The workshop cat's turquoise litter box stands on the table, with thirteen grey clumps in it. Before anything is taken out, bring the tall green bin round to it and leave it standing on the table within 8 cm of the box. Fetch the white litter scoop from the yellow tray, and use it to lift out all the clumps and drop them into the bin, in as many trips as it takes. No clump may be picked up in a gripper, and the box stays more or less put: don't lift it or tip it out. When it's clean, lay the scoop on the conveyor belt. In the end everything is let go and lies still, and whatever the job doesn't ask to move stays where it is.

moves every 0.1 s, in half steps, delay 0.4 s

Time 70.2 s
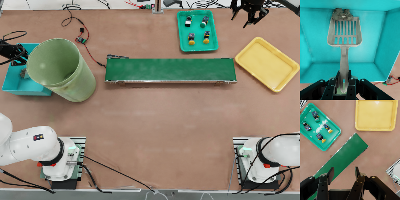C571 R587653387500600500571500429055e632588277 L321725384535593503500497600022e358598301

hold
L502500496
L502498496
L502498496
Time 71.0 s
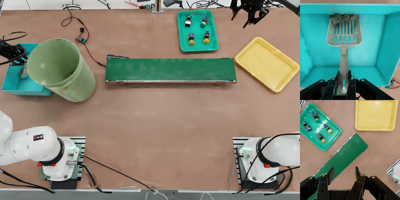C571 R587653387500600500571500429055e632588277 L318727384533594500502499600022e358599304

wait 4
L504496500
L506494500
L512488500500500504490
L518482500500502506490
L532476501502500512490
L542468503502500518490
L554462507503498526490
L562456509505498532490
L564448518507498536490
L563440522509498538490
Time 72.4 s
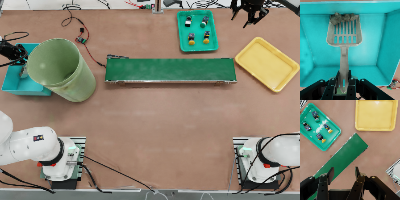C571 R587653387500600500571500429055e632588277 L320726384531595498504501600022e359599303

L559428529509496540490
L553420535509496540490
L545402533509498534490
L539388531509498530490
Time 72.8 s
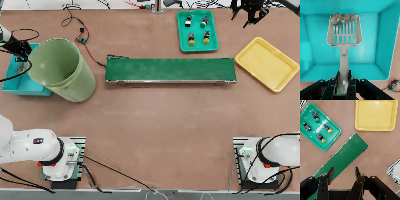C571 R587653387500600500571500429055e632588277 L328721387512599497505503600022e366594297

L528368519507498522490
L518348508506498516490
L512334504506498512490
L510328502506498512490
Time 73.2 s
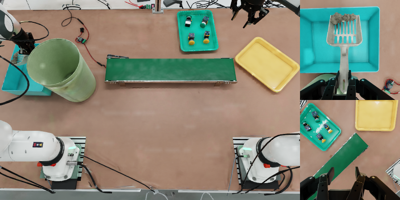C571 R587653387500600500571500429055e632588277 L333711392494600498504502600022e370591290

L516332502504498512490
L522340501504498512490
L546366495504498510490
L566388488504500506490
